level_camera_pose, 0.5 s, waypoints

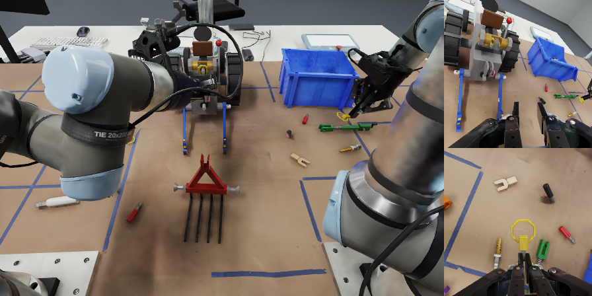R 387 446 601, -31 95 2, -38 -15 91, 5. L -31 310 488, 44 51 74, 87 -46 -20, 27. Camera 562, 1 70 71, 100 -1 0
R597611400469595502462485591005 L492578372544551574587454480027

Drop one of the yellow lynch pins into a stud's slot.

R552596390440580504480480596000 L508575368539539583576436494026
